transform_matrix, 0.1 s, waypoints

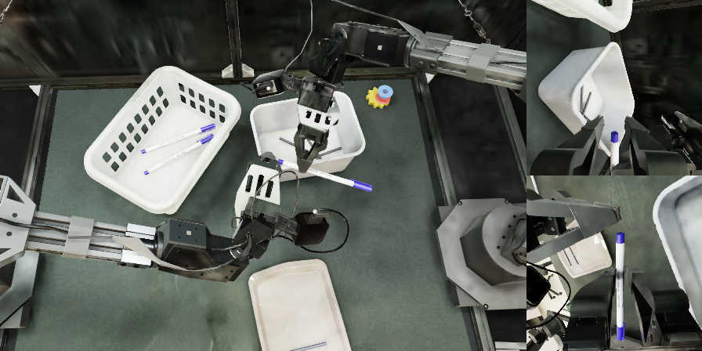R 138 -114 155, -51 27 -81, 77 -27 -58, 8. L 144 -55 156, 82 -31 -49, 45 -19 87, 20. Camera -154 -27 796, 40 -2 -92, -5 -100 1
right matrix: 0.376 0.771 -0.514 0.138 0.924 -0.271 0.270 -0.114 0.069 -0.576 -0.814 0.155; gripper: 0.008
left matrix: 0.366 0.447 0.816 0.144 0.931 -0.190 -0.313 -0.055 0.015 0.874 -0.486 0.156; gripper: 0.020

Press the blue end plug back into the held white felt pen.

right matrix: 0.382 0.768 -0.513 0.138 0.922 -0.278 0.271 -0.114 0.066 -0.577 -0.814 0.155; gripper: 0.000
left matrix: 0.360 0.453 0.816 0.151 0.933 -0.191 -0.305 -0.045 0.018 0.871 -0.491 0.154
